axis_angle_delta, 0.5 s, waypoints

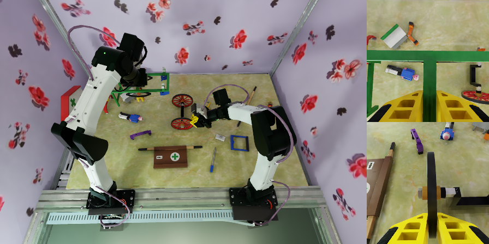R 342 -55 84, 1 86 -52, 100 -1 1, 8. L 409 173 295, 49 0 -87, 1 -100 0, 12. Camera -106 -5 847, 50 -1 -86, -1 -100 0

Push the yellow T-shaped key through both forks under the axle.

right position: -1.4 -0.1 -0.1; rotation: 0.41 0.23 0.88 1.8; gripper: 0.0
left position: 0.0 0.0 0.0; gripper: 0.0
